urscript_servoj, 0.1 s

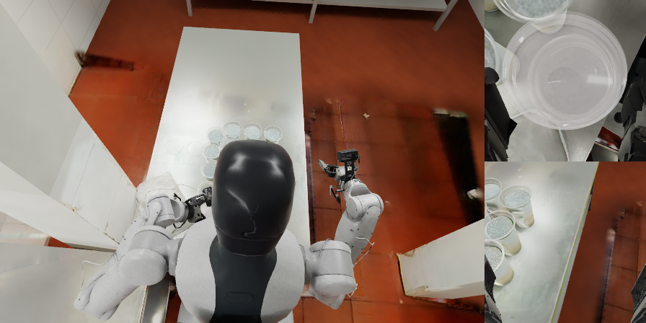R joints -87 -76 121 -127 -48 -26 59, 454 -345 303, 93 26 -26, 26 -96 -3, 120. L joints 111 -53 -89 -141 50 -37 -62, 244 137 154, 28 -59 -76, -91 -41 -2, 93. Camera -157 5 1304, 49 1 -87, 6 -100 2
servoj([-1.5230, -1.3257, 2.1174, -2.2170, -0.8376, -0.4581, 1.0356]) # right
rq_move(0) # right
servoj([1.9392, -0.9233, -1.5528, -2.4533, 0.8795, -0.6379, -1.0837]) # left
rq_move(57) # left

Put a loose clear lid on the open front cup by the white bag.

servoj([1.9530, -0.9144, -1.5446, -2.4660, 0.8909, -0.6510, -1.0855]) # left
rq_move(71) # left
